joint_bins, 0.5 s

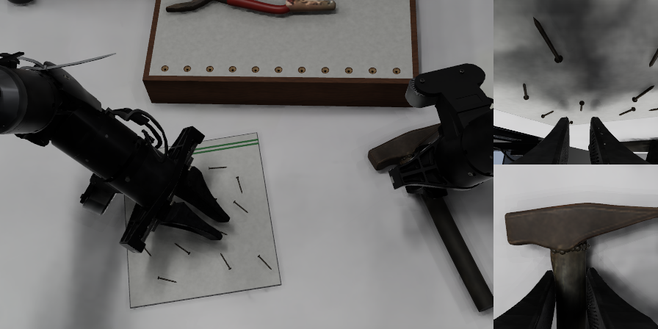R joints 23 114 -57 33 25 -28, 335 -110 16, 17 35 -92, 38 -89 -26, 21. L joints -9 120 -57 -54 59 -36, 267 119 27, -26 -67 -70, 94 -35 -1, 14. Camera 3 3 707, 44 11 -89, 7 -99 -9

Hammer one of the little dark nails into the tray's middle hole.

128 128 128 128 128 128 0 128 132 128 126 126 132 34
